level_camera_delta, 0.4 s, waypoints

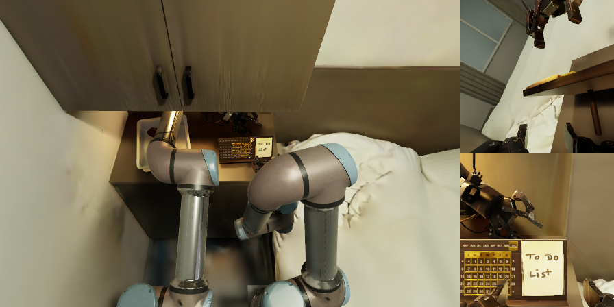R 178 971 660, -9 42 90, 100 1 9, 88. L 142 983 823, 83 41 -38, -54 78 -31, 45. Camera 1088, 1 82 57, 100 -2 0

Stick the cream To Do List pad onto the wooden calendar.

R501497494500500500500 L498498502501500499499
